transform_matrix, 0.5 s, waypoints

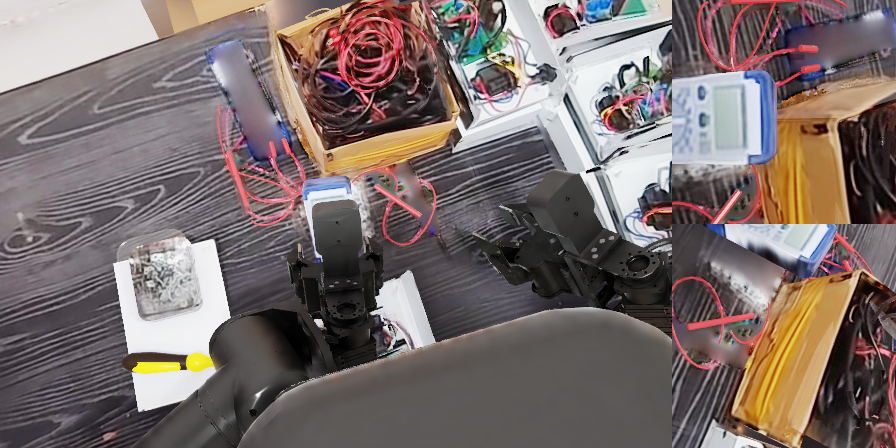R 284 -205 175, 57 34 -75, 51 -86 0, 40. L 319 -8 126, 63 -8 -77, -14 -99 -1, 78. Camera 158 30 939, 23 -6 -97, -25 -97 0
right matrix: 0.643 0.506 0.574 0.284 0.378 -0.862 0.337 -0.205 0.666 0.000 -0.746 0.175; gripper: 0.040
left matrix: 0.763 -0.140 0.631 0.319 -0.114 -0.990 -0.081 -0.008 0.636 -0.010 -0.772 0.126; gripper: 0.078

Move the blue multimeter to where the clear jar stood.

right matrix: 0.643 0.506 0.575 0.284 0.377 -0.863 0.338 -0.205 0.667 -0.001 -0.745 0.175; gripper: 0.042
left matrix: 0.763 -0.140 0.631 0.308 -0.110 -0.990 -0.086 -0.007 0.637 -0.004 -0.771 0.149; gripper: 0.080
